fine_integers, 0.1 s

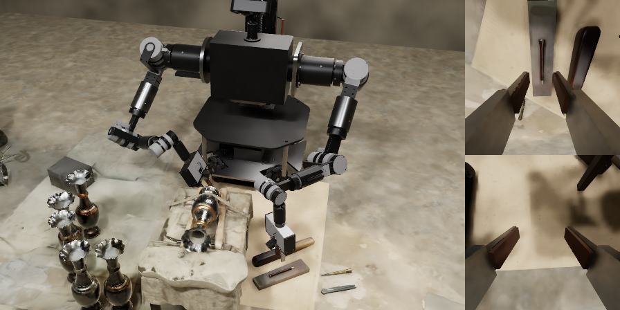R 352 -105 162, -1 50 -87, 100 0 -1, 57. L 613 252 122, -5 6 -100, -77 -64 0, 30. Camera 1856 374 1426, -80 -20 -56, -24 97 0
35194,-10459,16187,-19257,-19230,-5109,5749,61348,25245,12200,-28100,13175,1178,3021

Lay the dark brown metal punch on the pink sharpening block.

done
